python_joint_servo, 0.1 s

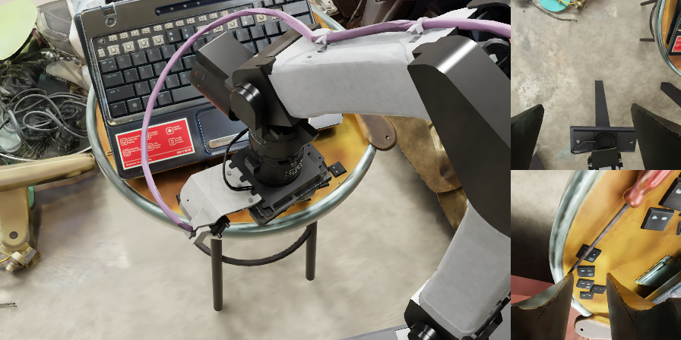R joints 31 93 49 -45 0 -82, 233 -133 20, 1 0 -100, 92 39 1, 31. L joints 12 86 110 -87 5 9, 277 280 317, 47 2 -88, 3 -100 0, 87. Camera -120 4 713, 48 -12 -87, -23 -97 0
right.servo_j([0.537, 1.631, 0.855, -0.787, 0.008, -1.434])
right.gripper.move(0.031)
left.servo_j([0.208, 1.499, 1.927, -1.513, 0.082, 0.158])
left.gripper.move(0.087)

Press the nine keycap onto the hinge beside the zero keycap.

right.servo_j([0.536, 1.590, 0.857, -0.789, 0.003, -1.427])
